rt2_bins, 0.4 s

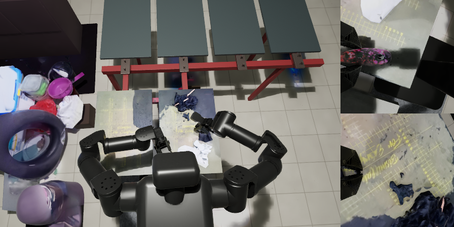R 375 -180 32, 20 28 -94, 84 -54 2, 7. L 214 38 48, -24 -9 -97, -36 93 0, 29. Camera 63 14 1337, 31 -2 -95, -4 -100 1

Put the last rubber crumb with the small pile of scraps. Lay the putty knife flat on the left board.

0 159 137 130 130 131 160 255 128 150 128 129 128 163 231
